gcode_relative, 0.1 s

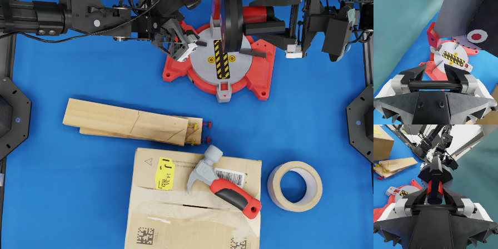R 174 -127 202, 8 98 -18, 68 8 73, 44. L 197 7 116, 39 -56 -73, -82 -57 0, 53. Camera -178 7 784, 23 0 -97, 2 -100 1

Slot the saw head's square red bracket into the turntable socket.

T1 G91 G1 X0.0 Y0.0 Z0.0 A-0.1 B0.0 C-0.2 S19.8
T2 G91 G1 X0.0 Y0.0 Z0.0 A0.0 B0.0 C0.0 S54.0
